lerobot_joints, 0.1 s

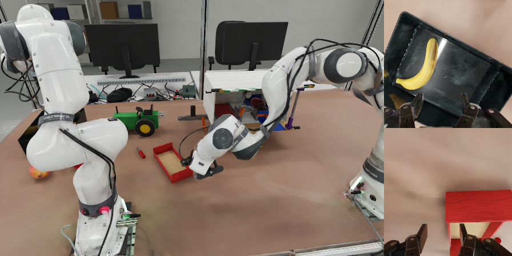R joints 57 47 27 -93 -83 129 -65, 227 191 54, 61 23 -76, -37 93 -1, 50. L joints 24 27 6 -92 -3 122 91, 592 874 189, 1 1 -100, -86 -52 -1, 59. Camera -546 287 723, 84 -11 -53, -13 -99 1
{"right_j1.pos": 57.3, "right_j2.pos": 47.4, "right_j3.pos": 26.9, "right_j4.pos": -92.6, "right_j5.pos": -83.4, "right_j6.pos": 128.7, "right_j7.pos": -65.4, "right_grip.pos": 60, "left_j1.pos": 23.6, "left_j2.pos": 27.5, "left_j3.pos": 6.5, "left_j4.pos": -92.1, "left_j5.pos": -3.4, "left_j6.pos": 122.5, "left_j7.pos": 91.5, "left_grip.pos": 70}

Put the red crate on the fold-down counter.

{"right_j1.pos": 58.4, "right_j2.pos": 51.8, "right_j3.pos": 24.7, "right_j4.pos": -88.0, "right_j5.pos": -86.6, "right_j6.pos": 130.1, "right_j7.pos": -65.1, "right_grip.pos": 60, "left_j1.pos": 23.6, "left_j2.pos": 27.5, "left_j3.pos": 6.5, "left_j4.pos": -92.1, "left_j5.pos": -3.4, "left_j6.pos": 122.5, "left_j7.pos": 91.5, "left_grip.pos": 71}
